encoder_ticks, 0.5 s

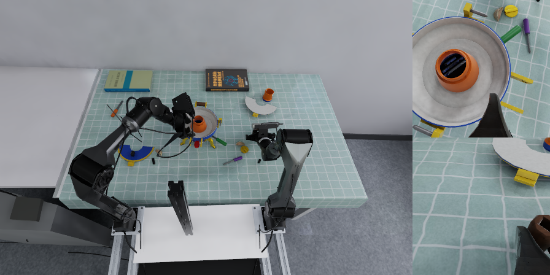R joints -2 117 -33 -5 -51 0, 428 -287 36, 89 4 -46, 6 -100 3, 20. L joints -31 89 -81 -26 62 53, 297 43 240, 17 -53 -83, -96 -27 -2, 58. Camera -194 -8 968, 52 -2 -85, -1 -100 2
2027,3379,1667,1987,1463,2048,20,1699,3062,1129,1756,2750,2654,58

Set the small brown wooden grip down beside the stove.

2027,3289,1683,1979,1543,2058,0,1699,3062,1129,1756,2750,2654,58
